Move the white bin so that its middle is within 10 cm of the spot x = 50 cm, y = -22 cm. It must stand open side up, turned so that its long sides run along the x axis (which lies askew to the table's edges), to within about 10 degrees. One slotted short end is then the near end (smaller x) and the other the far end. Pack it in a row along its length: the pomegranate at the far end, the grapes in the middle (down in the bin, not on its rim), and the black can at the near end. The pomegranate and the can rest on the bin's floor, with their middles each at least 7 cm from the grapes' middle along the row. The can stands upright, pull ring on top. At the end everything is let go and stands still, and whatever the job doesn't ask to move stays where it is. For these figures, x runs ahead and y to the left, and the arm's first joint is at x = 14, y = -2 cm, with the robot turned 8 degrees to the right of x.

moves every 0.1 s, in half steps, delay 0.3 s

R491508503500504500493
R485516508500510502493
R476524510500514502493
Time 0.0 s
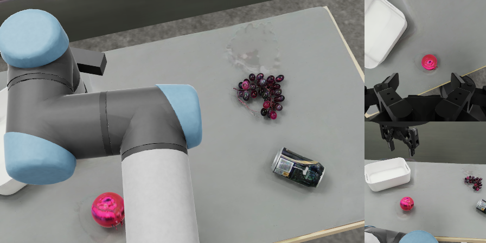C561 R456678345500600503598500482085

R474530510500516502490
R470534509499516504472
R468538509499516504473
R468540509499518504473
R466540511499518504476
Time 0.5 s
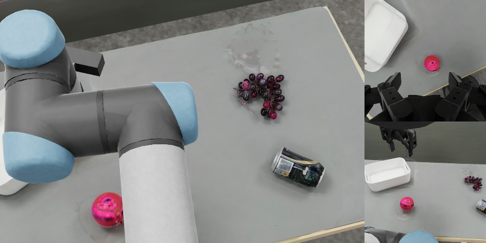C561 R453680347500600504597501476078

R466542511499518504490
R466542511500520502500
R475534506498514502500
R475534506498514502500
R473534506498514502500
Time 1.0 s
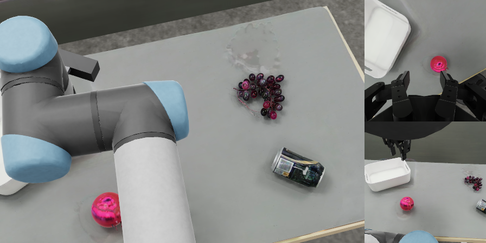C561 R449684349498600505595503468051

R470536507498516502500
R468540509499518504500
R468540509499518504500
R466542509499520504500
R468540507499518504500
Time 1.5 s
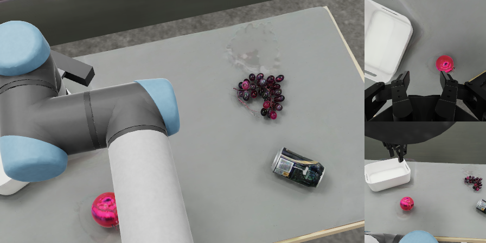C561 R444689351497600505592504460051

R468540507498518502500
R468540507498518502500
R468540509498518502500
R468540509499518504500
R468542509499518504500
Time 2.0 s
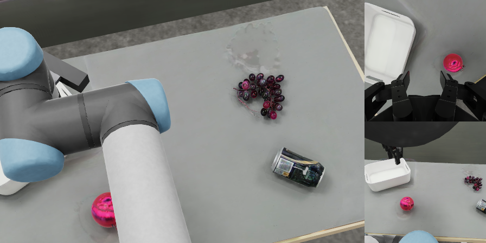C561 R440693353496600506588506452051

R468542509499518504500
R470540507500516502500
R470540507498518502500
R470538507498516502500
R470538507498516502500
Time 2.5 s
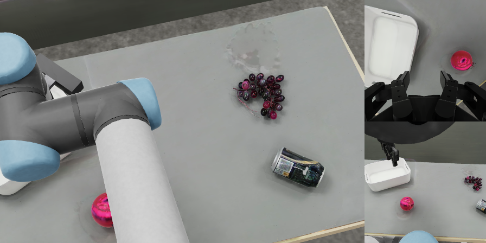C561 R434699355495600507582508443051

R473536506498516502500
R475534504500514502500
R477532504500514502500
R479530503500512502500
R481528503498512502500
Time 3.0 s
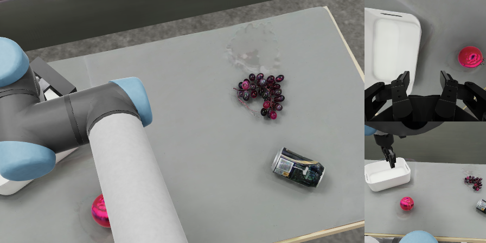C561 R430703357494600507577509437051

R484526501498510502500
R488520500498508502500
R488520498498506502500
R490518498498506502500
R490518498
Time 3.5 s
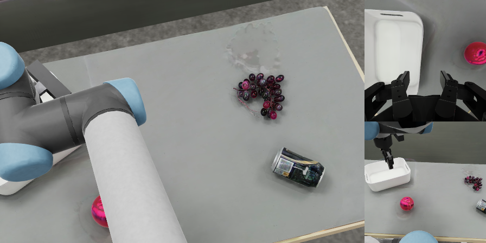C561 R427706358493599508573510432051

R490518498498506500500
R490518498
R492518497498506500500
R492516497
R494514497
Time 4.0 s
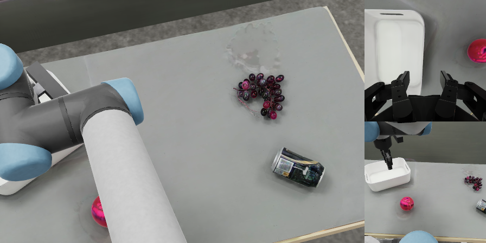C561 R425708359493599508571511430051

R494514497
R494514497500504500500
R494514497
R496514497
R496514497498504500500
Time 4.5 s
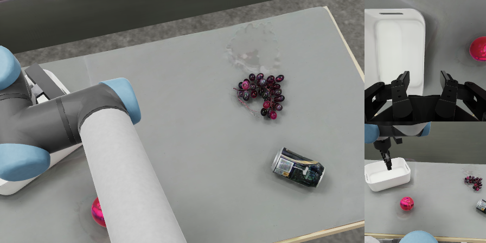C561 R424709359493599508569511429051

R496514497
R496514497
R496512497498504500500
R494512497
R494510497
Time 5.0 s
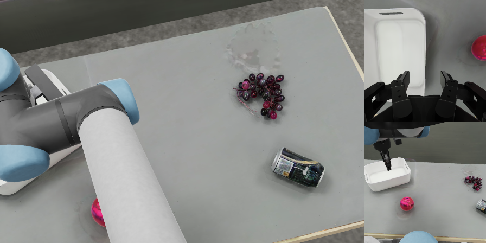C561 R424710360493599508568511427051

R496510497
R498508498
R499506496
R501506496
R501506496
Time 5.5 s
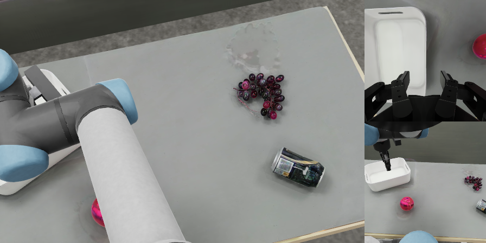C561 R423711360492599508567511426051

R501506496
R501504496
R501504496
hold
hold
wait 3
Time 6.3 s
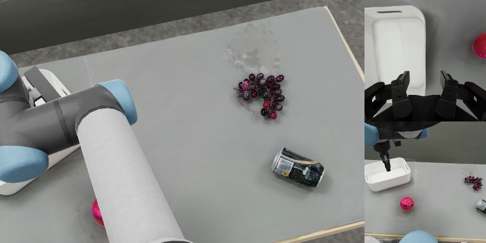C561 R423712359493599508567511426051

R500510502
R499522504
R497534506
R497542506
R497546506
R495548505
R495548505
R495548505
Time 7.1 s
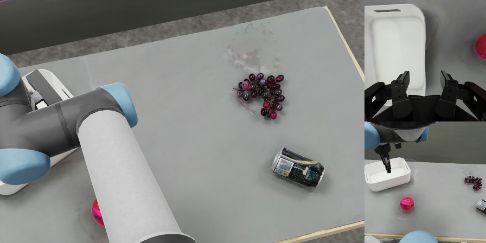C561 R422716360493599508567511426051

R495550503
R497550504
R497542504
R497542504
R497542504
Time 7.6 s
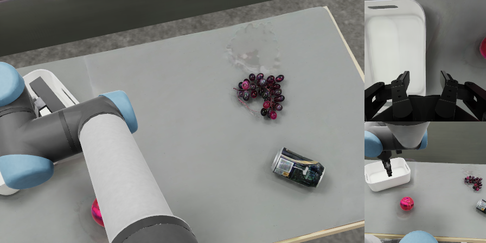C561 R422723360493599508567511426051

R495544503
R495546505
R495546505
R495544505
R497540504
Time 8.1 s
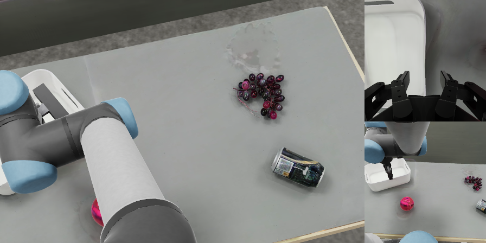C561 R421730361493599508567511426051

R497536504
R497532504
R497530504
R498528502
R498526502
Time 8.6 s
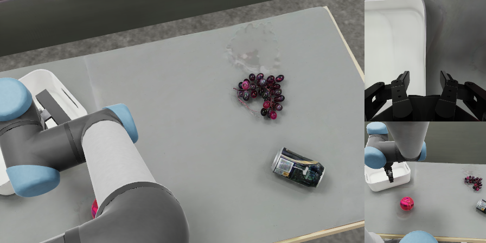C561 R421735361493599508567511426051

R498522502
R498520502
R498518502
R498516502
R500516502
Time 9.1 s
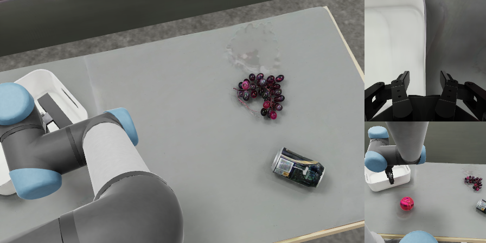C561 R421740362493599508567511426051

R500514502
R500512502
R500510502
R500508502
R500508502
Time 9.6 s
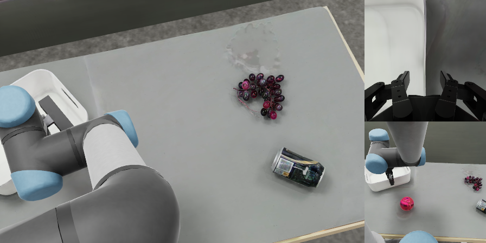C561 R420742362493599508567511426051

R500508502
R500508502
R500508502
R500510502
R500510502
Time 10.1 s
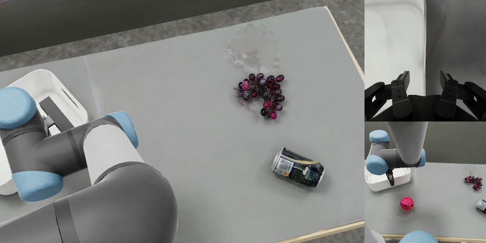C561 R420743362493599508567511426051

R500510502
R500508502
R498508502
R500506502
R500504500
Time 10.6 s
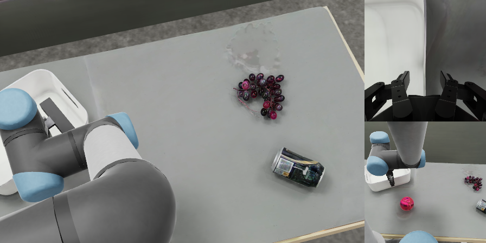C561 R420745362493599508567511426051

R500504500
hold
hold
hold
hold
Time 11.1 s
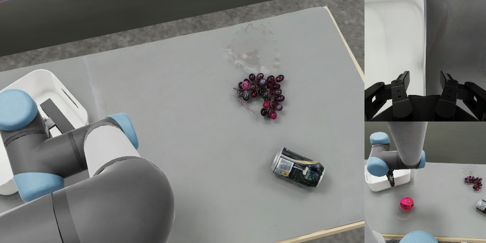C561 R420745362493599508567511426051

hold
R500498500500498500460
R500498500500498500460
R500498500500498500460
hold
R500498500500500500463
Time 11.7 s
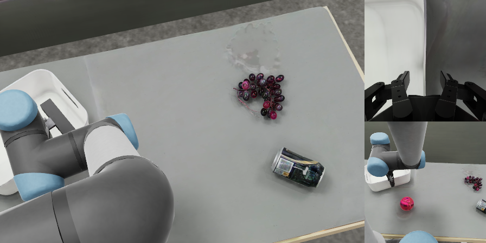C561 R420746362493599508567511426051

R500498502500500500478
R500498502500500502489
R500498502500500502489
hold
hold
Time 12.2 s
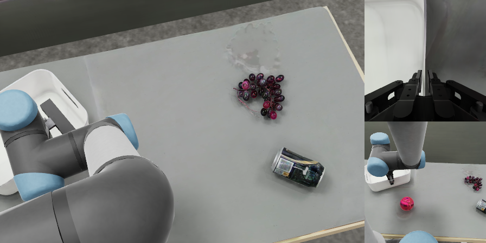C561 R420746362493599507567510427003

hold
hold
hold
hold
hold
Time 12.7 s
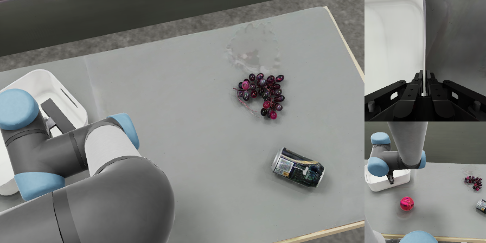C561 R420746362492599507567511427004

R504476501500494498496
R508452503500488498496
R525422508500476500496
R540398514502466500496
R571392525502454500496
R594394533502446500496
R592418533502452500496
R582442529500460500496
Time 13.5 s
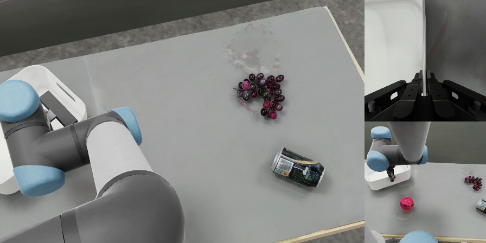C561 R424736363492599506575510434004

R567462525500468500496
R555474521500476500496
R550482518500478500496
R548484518502480500496
R546486517502482500496
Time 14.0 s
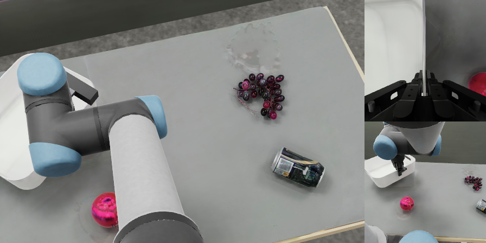C561 R436727367491599504587510452004

R536488516502486500496
R536492514500486500496
R538494514500486500496
R540496514500484500496
R544494515500482500496
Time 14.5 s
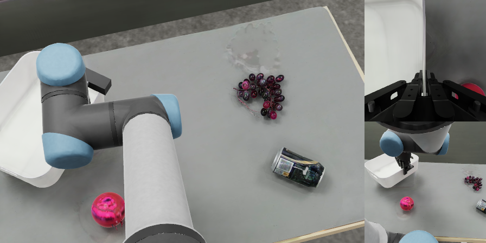C561 R442725369490599504591511460004

R546494517500482500496
R546494517500482500496
R546494517500482500496
R538494516500486500496
R538496516500486500496
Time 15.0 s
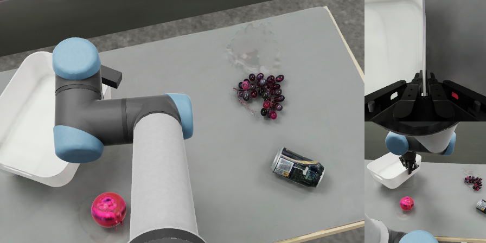C561 R449724371490599503594511468004

R538496516500484500496
R542496517500484500496
R544494517500482500496
R546494517500482502496
R546494517502482502496
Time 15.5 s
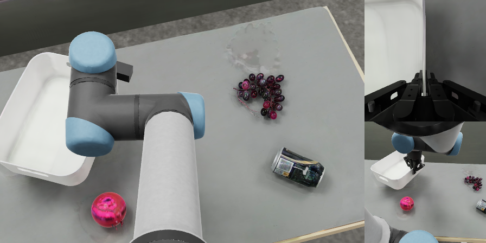C561 R455724373490599502596510476004

R546494517502482500496
R538496516502486500496
R538496516500486500496
R540496516500486500496
R542496517500484500496
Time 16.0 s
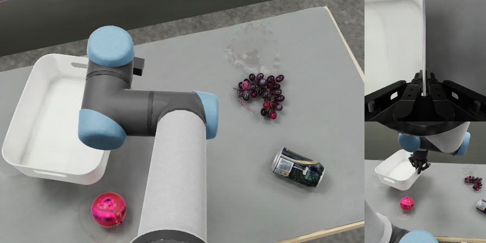C561 R462724375489599501598511486004

R546496517500482500496
R546496517500482500496
R548498518500482500496
R548498518500482500496
R540498516500486500496
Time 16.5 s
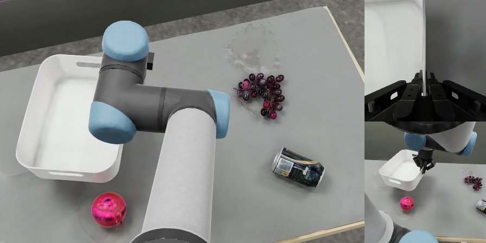C561 R469723377489599500599511494004

R540498516500486500496
R540498516500484500496
R542498517500484500496
R544500517500482500496
R546500517498482500496
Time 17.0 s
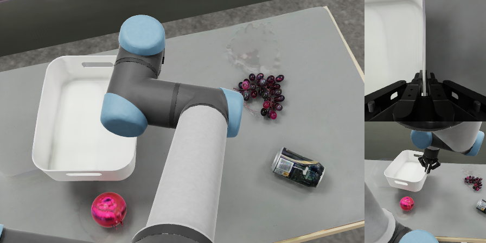C561 R475723380489599500599511502004

R548500518498482500496
R548500518498482500496
R540500514500486500496
R540500514500486500496
R540500514500486500496
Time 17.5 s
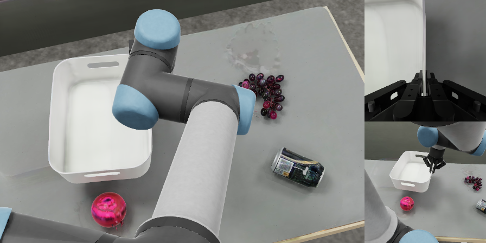C561 R481722382489599499599511510004

R544502517500484500496
R546502517500482500496
R548502518500482500496
R548504518498482500496
R548504518498482500496
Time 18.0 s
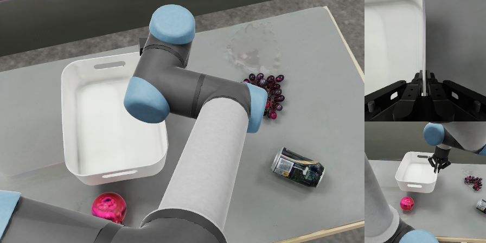C561 R488722384489599498598511519004

R540504514498486500496
R538506514500484500496
R538510514500484500496
R542512515500484500496
R544514517500482500496
